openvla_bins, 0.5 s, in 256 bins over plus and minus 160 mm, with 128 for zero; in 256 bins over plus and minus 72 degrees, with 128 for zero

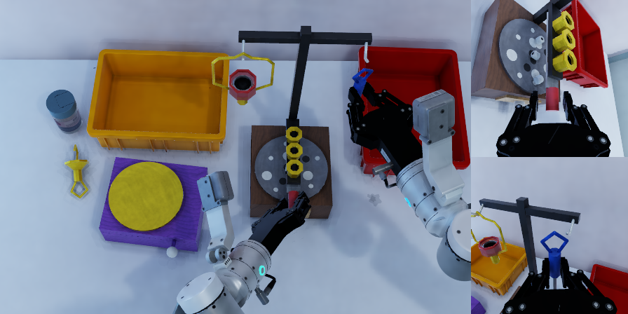R 175 -89 901, -40 -75 52, 92 -36 18, 15. L 91 74 1028, 47 -47 75, 71 -30 -63, 34. Camera 1056, 0 -44 -90

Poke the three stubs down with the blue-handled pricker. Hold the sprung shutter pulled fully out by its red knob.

132 113 141 128 128 129 0 128 127 128 128 128 128 119
